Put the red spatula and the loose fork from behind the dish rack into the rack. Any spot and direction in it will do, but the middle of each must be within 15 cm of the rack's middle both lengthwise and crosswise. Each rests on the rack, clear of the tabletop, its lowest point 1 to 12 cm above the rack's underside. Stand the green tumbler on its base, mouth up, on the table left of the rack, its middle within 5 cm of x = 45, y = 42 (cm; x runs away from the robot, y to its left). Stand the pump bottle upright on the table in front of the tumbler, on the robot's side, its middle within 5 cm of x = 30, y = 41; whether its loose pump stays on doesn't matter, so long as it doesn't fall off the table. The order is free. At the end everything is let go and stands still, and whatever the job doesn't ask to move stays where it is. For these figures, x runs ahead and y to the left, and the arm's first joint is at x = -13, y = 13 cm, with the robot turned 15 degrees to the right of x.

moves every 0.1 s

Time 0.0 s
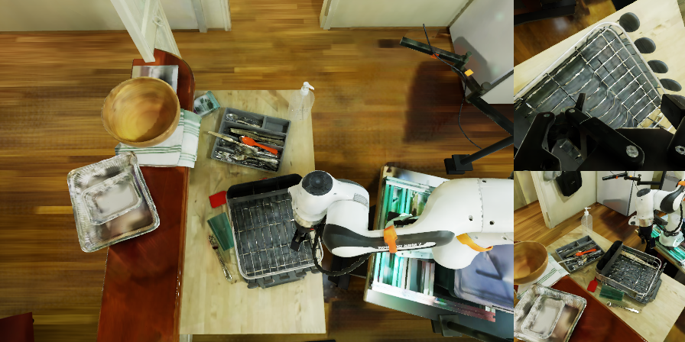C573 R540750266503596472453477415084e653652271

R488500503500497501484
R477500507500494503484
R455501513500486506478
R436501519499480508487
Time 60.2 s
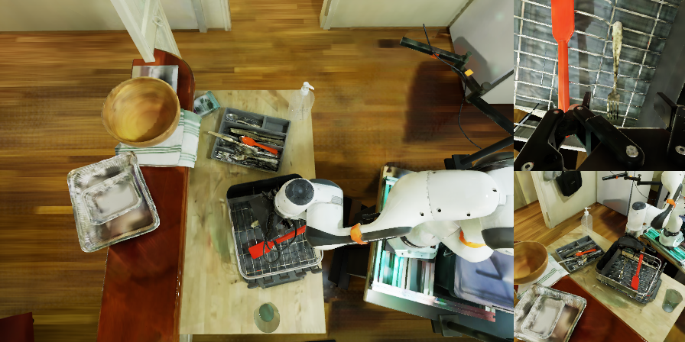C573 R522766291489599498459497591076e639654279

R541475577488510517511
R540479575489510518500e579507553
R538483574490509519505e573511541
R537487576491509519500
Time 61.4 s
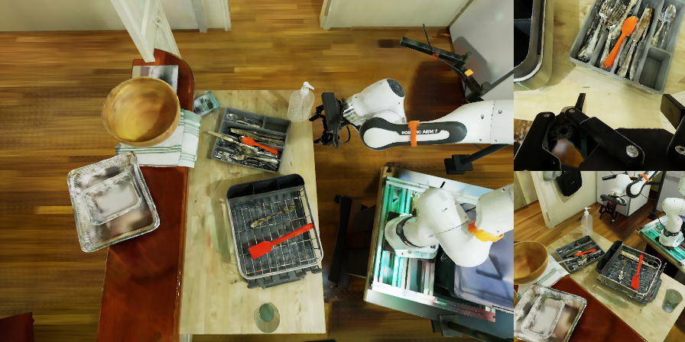C573 R555760367440580496488496599084e682665308

R524494583494508520500
R522495583494507520500e535548542
R518497577494506519500e528547540
R516499571495505517500
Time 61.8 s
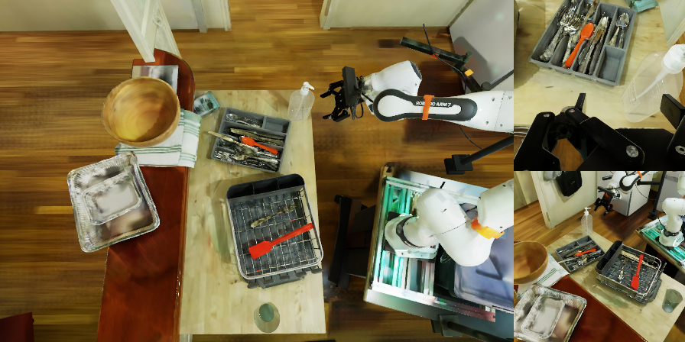C573 R565758392427569501497496600084e692676317

R510500557495503513500
R506502544495502510500
R500503526495500506500
R497504514495499504500
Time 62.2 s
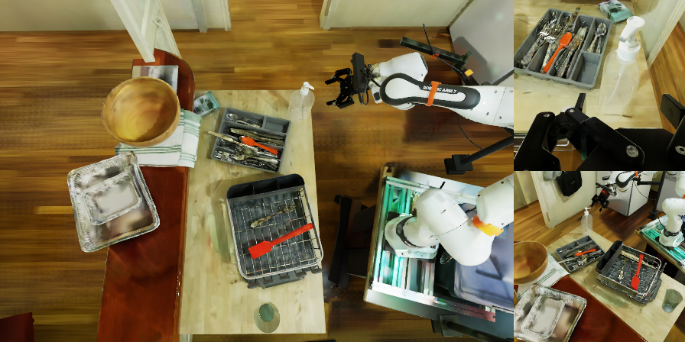C573 R568757405421562503501496600084e696683322

R496505506495499502500
R496506503495499501500
R497507502495499500500
R498508502495499500500
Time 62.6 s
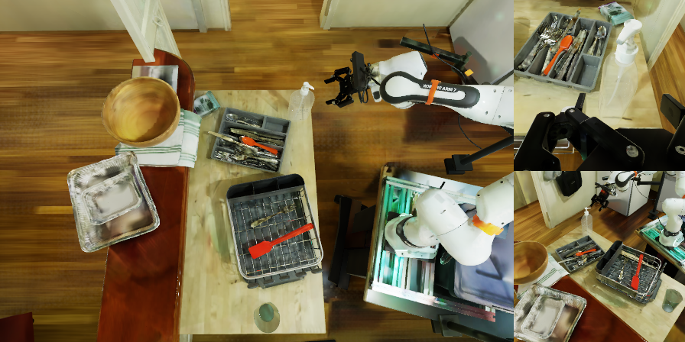C573 R567757405421561502500497600084e696684323

R499507503496499500500
R499504503
R499502501
hold
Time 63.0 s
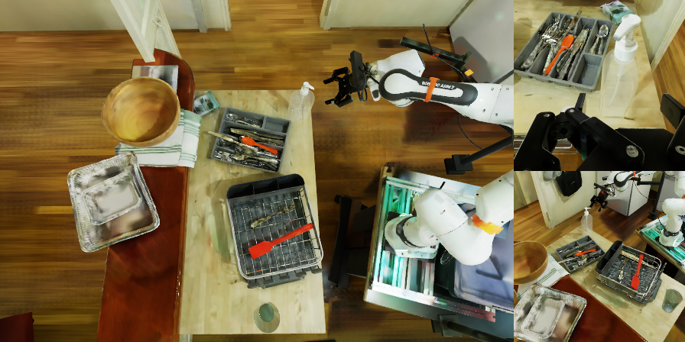C573 R567759406420561499499500600084e695686325

hold
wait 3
R494506503
R487512506
R477519507
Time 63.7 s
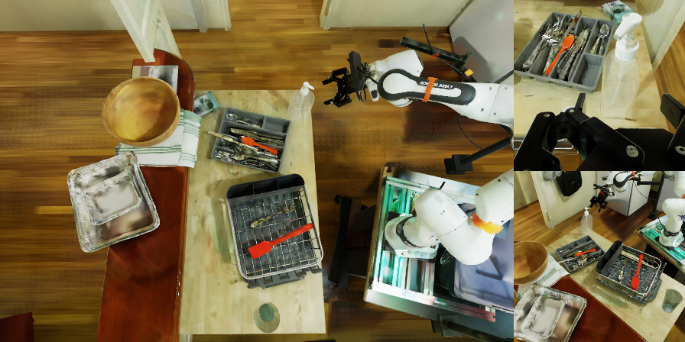C573 R565760406421561498499501600084e694686327

R469524508
R464526507
R463527506
R468523506
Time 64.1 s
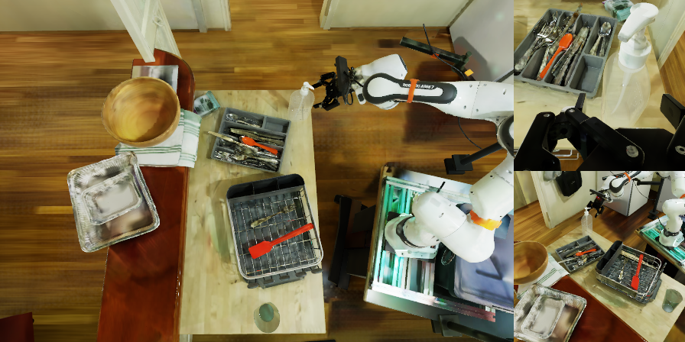C573 R555768406421561497498502600084e687689333

R474518507502502501500
R481514508502503501500
R486511508502502501500
R492507507
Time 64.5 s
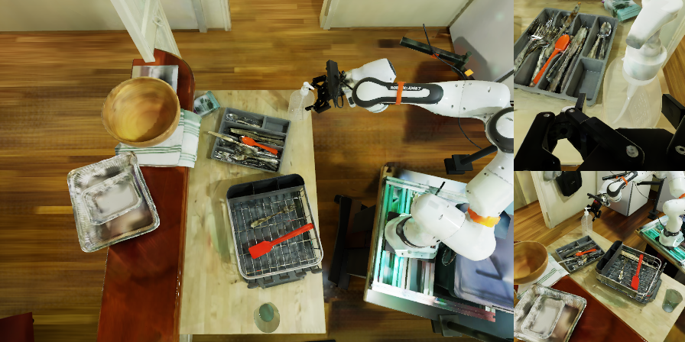C573 R549773406421561498499502600084e683692337

R495504507
R498501507
R499501506
R499501505502502500460
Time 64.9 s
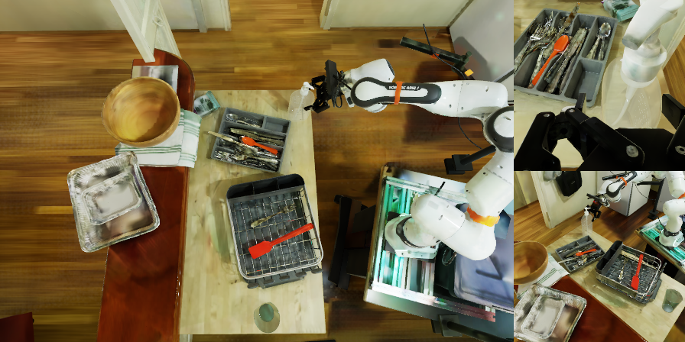C573 R549773407421561498499502600083e682693338

R499501505502502500460
R499501503502501500460
R499501502501501500460
R500501500501500500460
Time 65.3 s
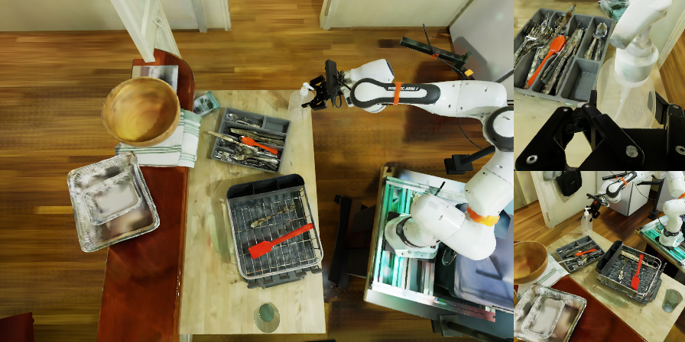C573 R548773408420561500500501600060e682693338

R500501500500500500460
R500501500500500500460
R501501500500500500460
R500487500
R500473500
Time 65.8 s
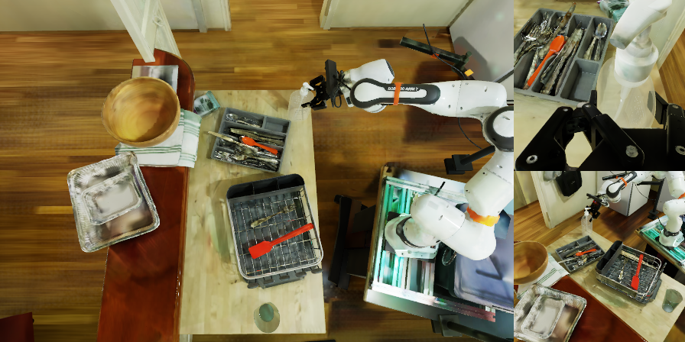C573 R548773408420561500500500600059e682693338

R501448496
R501424492500498500490
R505419477500495498490
R508425464499493496490
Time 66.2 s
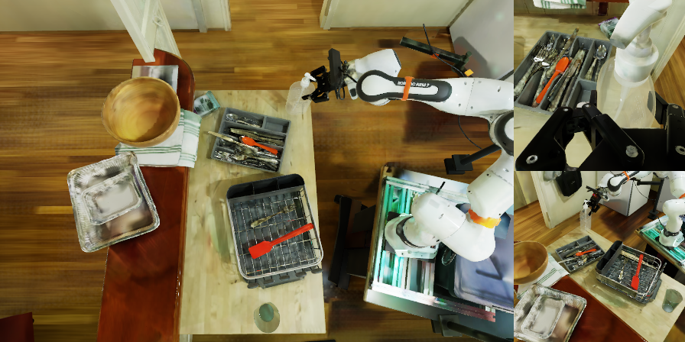C573 R546754407418557499498499600059e684688334

R508438443499489495490
R507450425499486495490
R507460410498482495490
R507467402498480496490e517471457
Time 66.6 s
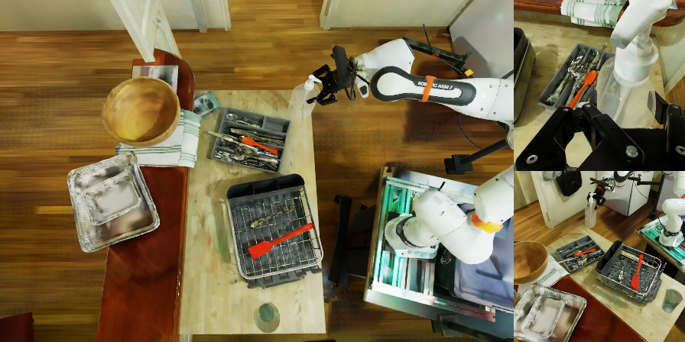C573 R546736388420559488484498599059e689681324

R507473399498478496490e517476460
R507477398499476497490
R507482397500474497490
R506484397500473498490
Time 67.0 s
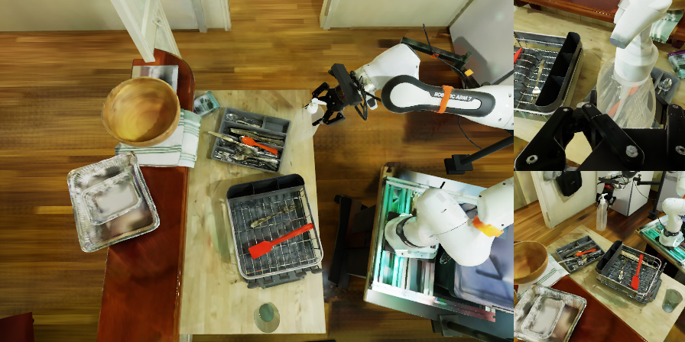C573 R546728361427561470462499592059e694677317

R506485395499472499490
R506485394498472501490e509496486
R507485394497471501490e506497489
R508486394498471501490
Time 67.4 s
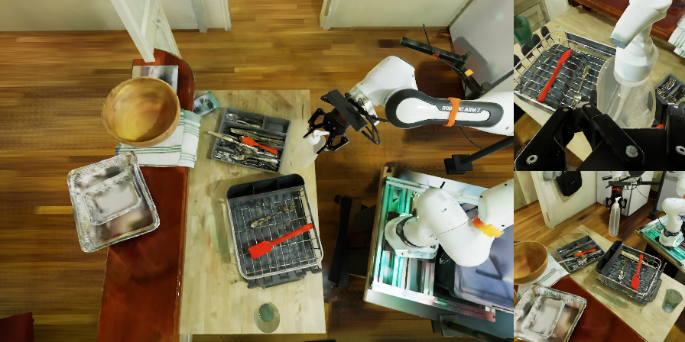C573 R546723332438562452438500579059e695677315

R508487395498471501490
R507487394498471501490
R506487393497470501490e487494504
R506487393497470500490e481491505
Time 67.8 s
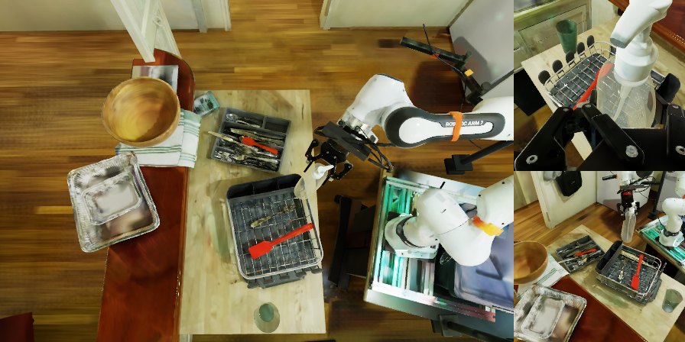C573 R546719303453562437419499559059e693676316

R507487395497470500490
R507488396498470499490
R507489397498470499490
R506490398498470498490e454476497
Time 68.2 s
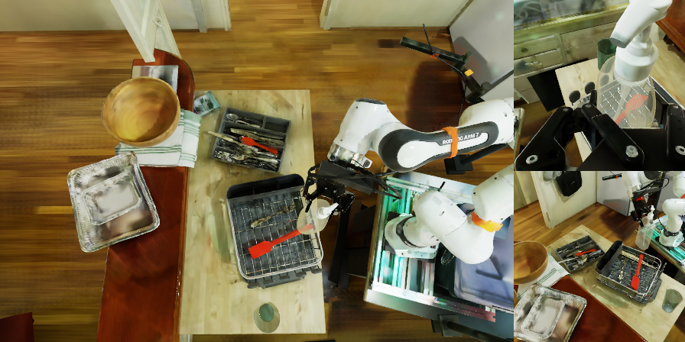C573 R547715273472561426406499534059e685675320

R506491400498470498490e447471490
R504491402499470498490
R502496403501471498490
R500500403501471498490
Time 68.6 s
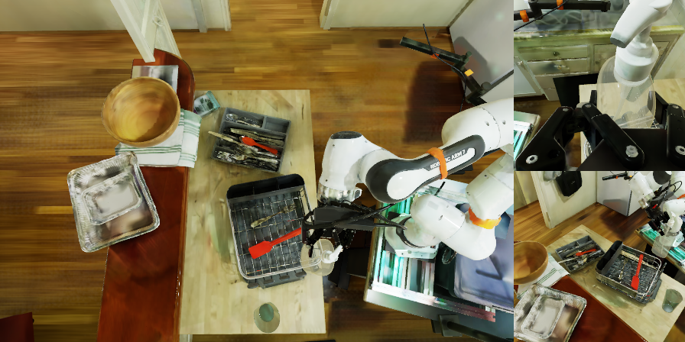C573 R548713244494560420400499506059e670669320

R500512404501471498490
R500523407501472498490e427464445
R499541416501475498490e431466434
R498554424501478498490
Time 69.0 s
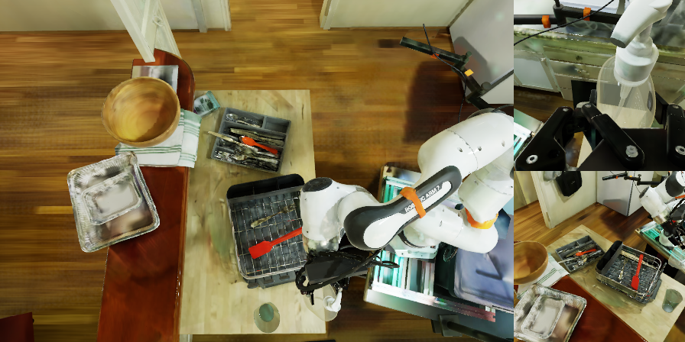C573 R549719217515560421402499480059e650662311

R497570439501482498490
R496580450501486499490
R496584466501491500490
R495571478501495501490e472489416
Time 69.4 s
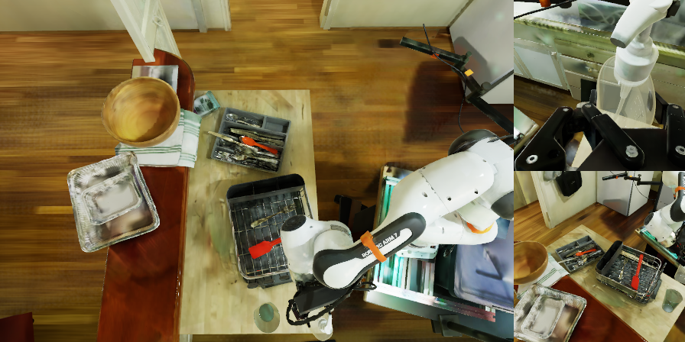C573 R549743202527559424406501467059e634657293

R495557487502497501490e477495442
R497548492
R498543493
R499537493497500501490
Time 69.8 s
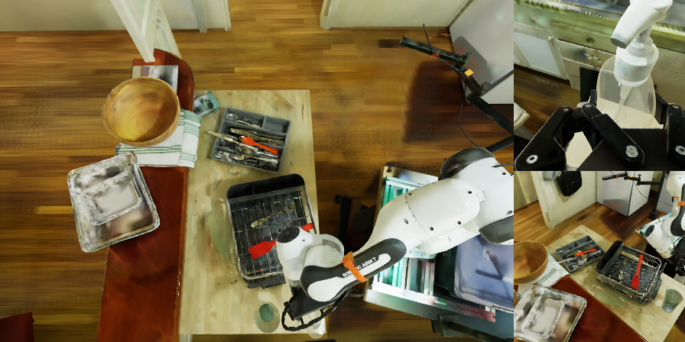C573 R547759200527564428406501466059e627657283

R503535495496499499490
R504523496495499498490
R504512497495499498490
R503503497495499499490
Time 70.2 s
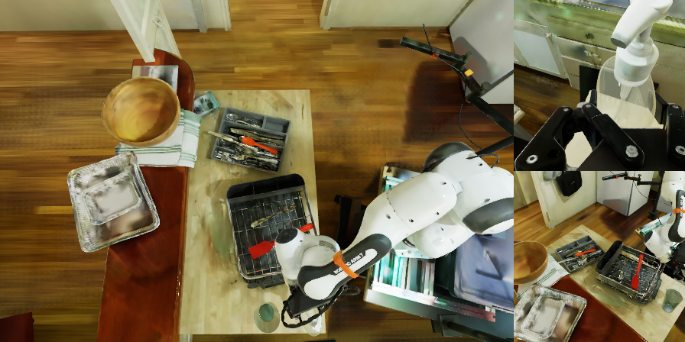C573 R547767199528562427406501466059e621661288

R503499497496499500490
R503498497
R503498498
R503498498
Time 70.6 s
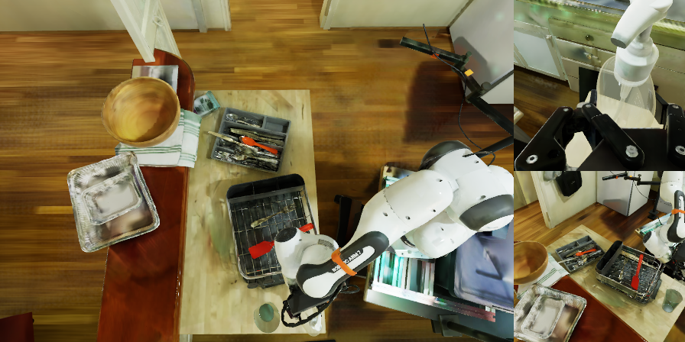C573 R547767199528561426406500465059e620661289

R503498498
R503498498
R503498498
R502498498
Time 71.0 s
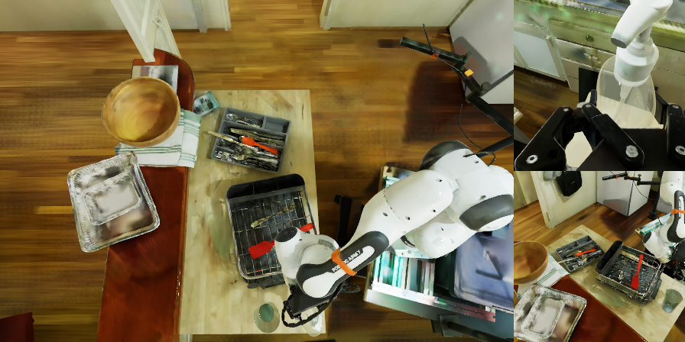C573 R548767199528561426406500465059e620661289

R502498499
hold
hold
hold
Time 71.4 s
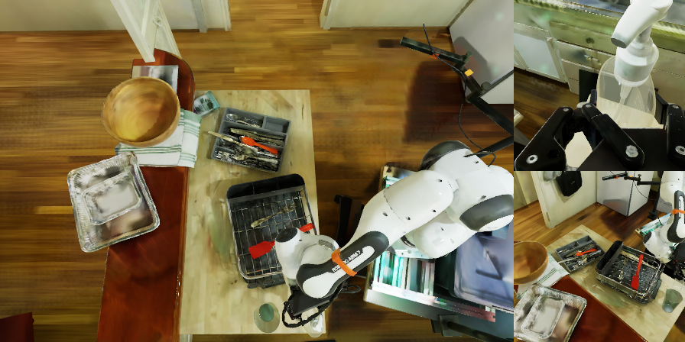C573 R548767198528560425406500465059e620661289

hold
hold
hold
hold
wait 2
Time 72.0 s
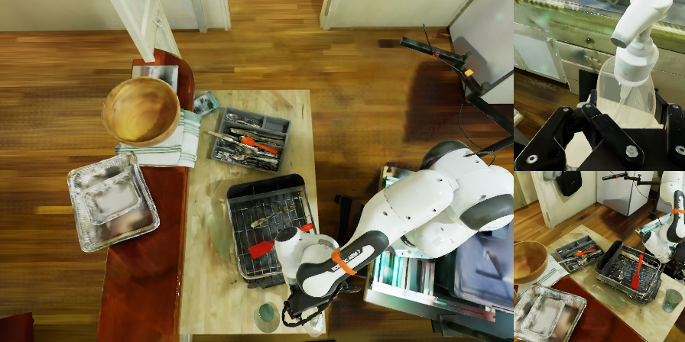C573 R548766199528560425406500465059e621661289

hold
R500506501
R501512502
R501515502
R499517502
R497516501
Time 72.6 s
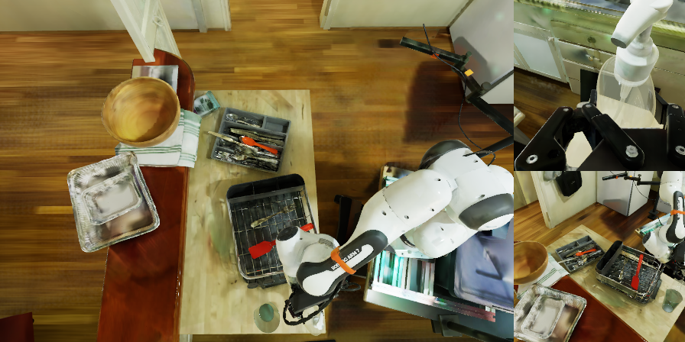C573 R549769200529560425406501465059e620661290

R496515499
R496514499
R496515499
R496513499
